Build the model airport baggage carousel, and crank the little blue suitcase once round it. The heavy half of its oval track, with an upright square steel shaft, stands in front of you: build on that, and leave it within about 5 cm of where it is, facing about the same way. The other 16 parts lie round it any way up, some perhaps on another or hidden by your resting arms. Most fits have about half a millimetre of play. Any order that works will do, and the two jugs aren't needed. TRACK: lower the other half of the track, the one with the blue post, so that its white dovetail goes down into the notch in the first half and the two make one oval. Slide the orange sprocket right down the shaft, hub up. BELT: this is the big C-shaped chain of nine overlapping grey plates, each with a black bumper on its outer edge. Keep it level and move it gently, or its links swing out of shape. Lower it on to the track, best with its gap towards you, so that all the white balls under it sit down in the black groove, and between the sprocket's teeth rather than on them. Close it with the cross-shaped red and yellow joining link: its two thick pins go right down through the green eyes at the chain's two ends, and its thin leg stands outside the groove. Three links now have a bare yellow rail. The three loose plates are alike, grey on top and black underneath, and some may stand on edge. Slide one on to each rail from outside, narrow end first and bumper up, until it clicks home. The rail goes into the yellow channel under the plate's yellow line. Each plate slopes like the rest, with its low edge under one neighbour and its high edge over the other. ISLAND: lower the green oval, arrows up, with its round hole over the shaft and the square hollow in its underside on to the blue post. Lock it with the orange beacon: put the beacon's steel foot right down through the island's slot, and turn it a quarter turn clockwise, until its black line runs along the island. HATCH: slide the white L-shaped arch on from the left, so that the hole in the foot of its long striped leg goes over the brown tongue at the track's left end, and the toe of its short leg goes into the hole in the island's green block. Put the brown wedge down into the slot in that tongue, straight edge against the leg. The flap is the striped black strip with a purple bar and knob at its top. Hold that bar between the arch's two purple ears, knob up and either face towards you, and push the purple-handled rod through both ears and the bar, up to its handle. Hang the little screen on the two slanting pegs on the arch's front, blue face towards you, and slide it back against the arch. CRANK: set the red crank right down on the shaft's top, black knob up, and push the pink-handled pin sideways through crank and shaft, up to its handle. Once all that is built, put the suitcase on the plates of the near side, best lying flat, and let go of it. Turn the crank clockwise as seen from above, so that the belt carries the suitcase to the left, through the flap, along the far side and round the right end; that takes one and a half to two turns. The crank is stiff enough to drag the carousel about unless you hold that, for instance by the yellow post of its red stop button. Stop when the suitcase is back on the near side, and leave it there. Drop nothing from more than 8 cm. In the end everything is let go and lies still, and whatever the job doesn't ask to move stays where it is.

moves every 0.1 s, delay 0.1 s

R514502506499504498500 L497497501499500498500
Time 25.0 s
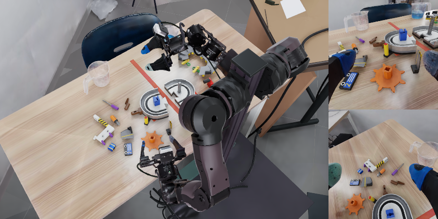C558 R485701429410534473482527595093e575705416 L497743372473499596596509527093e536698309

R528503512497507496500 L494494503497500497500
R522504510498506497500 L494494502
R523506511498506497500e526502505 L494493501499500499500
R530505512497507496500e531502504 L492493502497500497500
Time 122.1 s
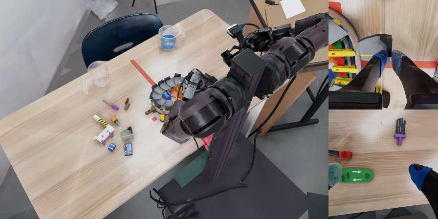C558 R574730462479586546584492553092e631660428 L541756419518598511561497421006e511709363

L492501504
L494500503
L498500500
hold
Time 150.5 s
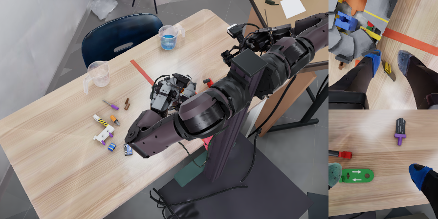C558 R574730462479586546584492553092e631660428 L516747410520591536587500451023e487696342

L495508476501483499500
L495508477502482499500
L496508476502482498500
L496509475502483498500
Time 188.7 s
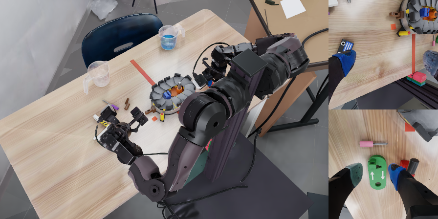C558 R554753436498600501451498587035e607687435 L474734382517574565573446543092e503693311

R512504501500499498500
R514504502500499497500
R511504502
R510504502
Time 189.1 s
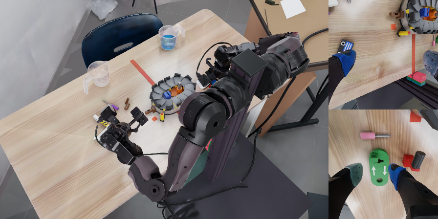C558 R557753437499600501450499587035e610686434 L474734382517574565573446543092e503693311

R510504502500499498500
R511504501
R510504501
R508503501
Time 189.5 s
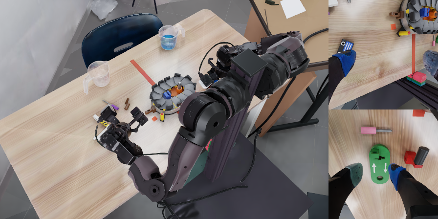C558 R560754438499600501449499586035e611685434 L474734382517574565573446543092e503693311

R505503500
R503502499
R503502499
R503502499
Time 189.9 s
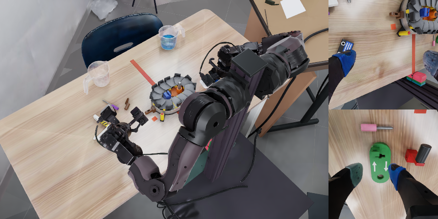C558 R560754438499600501449499586035e612685434 L474734382517574565573446543092e503693311

R503502499
R502502499
hold
hold
hold
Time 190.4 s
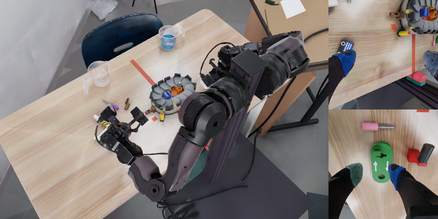C558 R561755437500600501449500586035e611685434 L474734382517574565573446543092e503693311

hold
R500508500501500499500
R500515500
R499512497
R499510497
R499511499
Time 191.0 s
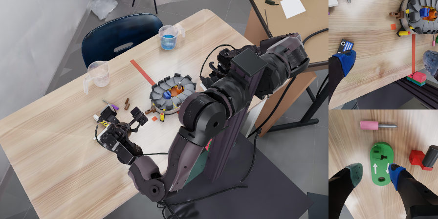C558 R562759438502600502449499586035e610687433 L474734382517574565573446543092e503693311

R499512499
R499507498
R498505498
R498506499
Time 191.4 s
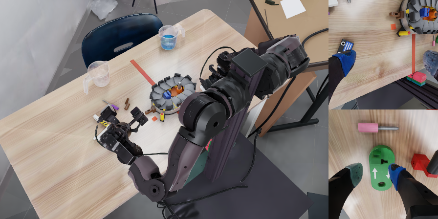C558 R562763438502600502449500586035e609688433 L474734382517574565573446543092e503693311

R499508499
R499508499
R498508499
R498504499500501501465
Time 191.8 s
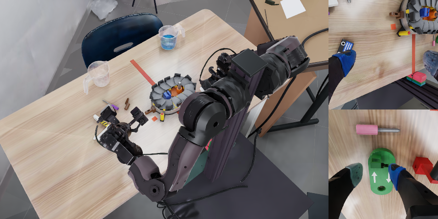C558 R562766438502600502449500586035e609689432 L474734382517574565573446543092e503693311

R498501499500501501465
R499500499500500501480
R499500500500500500488
R499500499500500500488
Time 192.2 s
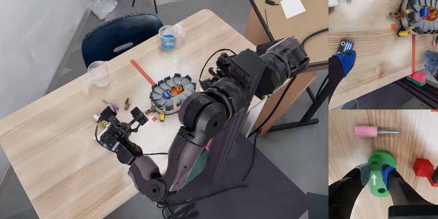C558 R562766438502600502449499586014e609689432 L474734382517574565573446543092e503693311

R498500499500500501488
R498500499
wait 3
R498490499
R497479499
R484469500
R471463504
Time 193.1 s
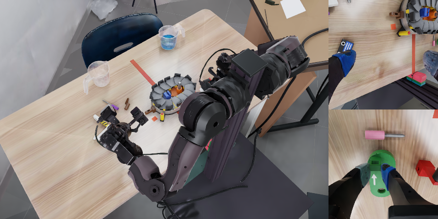C558 R561761435504600500449502586014e607689433 L474734382517574565573446543092e503693311

R457463502502499502490
R450466499502499503490
R451471499502499503490
R456475499501499503490
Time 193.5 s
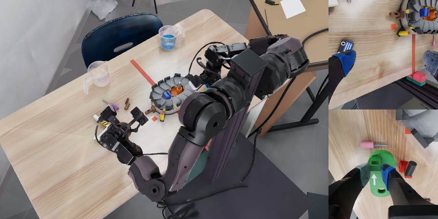C558 R546749434504600500449501586014e599690435 L474734382517574565573446543092e503693311

R466481501
R466482500
R464481499e467490507
R462480498501499502490e465487506
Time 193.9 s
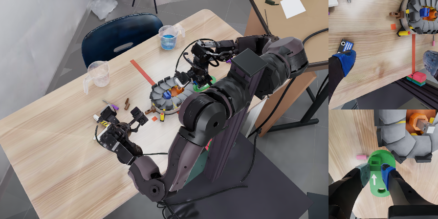C558 R534743432503600500450502586014e587690436 L474734382517574565573446543092e503693311

R462481501503498501490
R460482500502499501490
R462484497
R464486497
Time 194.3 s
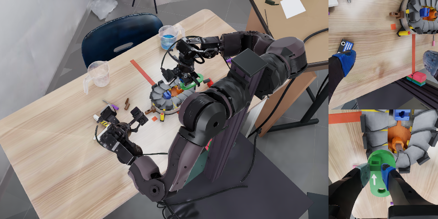C558 R520738431503600501449501586014e574686436 L474734382517574565573446543092e503693311

R468489497
R473490497501498501490e474487495
R477491498e479487496
R483492502
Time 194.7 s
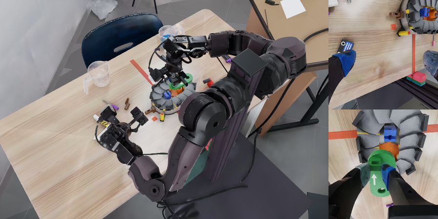C558 R511736429503600501449501586014e564684434 L474734382517574565573446543092e503693311

R489498502
R493503501
R495505501
R495505501
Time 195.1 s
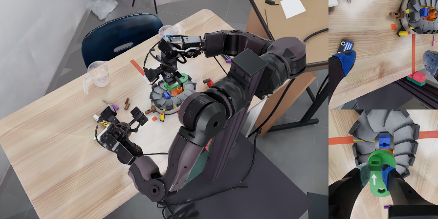C558 R507737430502600501449500586014e561683432 L474734382517574565573446543092e503693311

R495505500
R496505500
R497505500
R499503500
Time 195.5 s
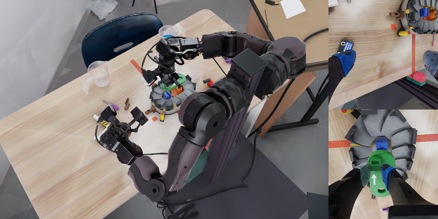C558 R505739430501600502449499586014e559683431 L474734382517574565573446543092e503693311

hold
hold
hold
R500502500
R500504500501498499490
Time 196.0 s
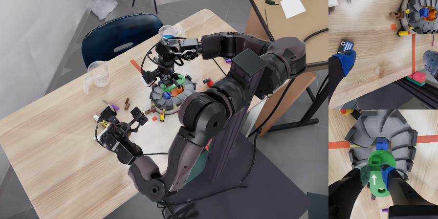C558 R505739430502600502448499586014e559683430 L474734382517574565573446543092e503693311

R501505499
R500505499
R500503500
hold
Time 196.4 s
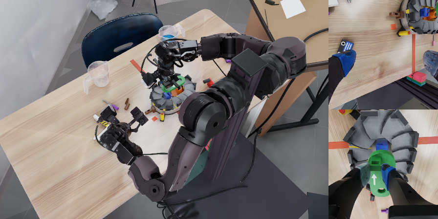C558 R505741429502600503447499585014e558683430 L474734382517574565573446543092e503693311

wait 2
R500501500
R500503500499500501490
R501504500
R502504501
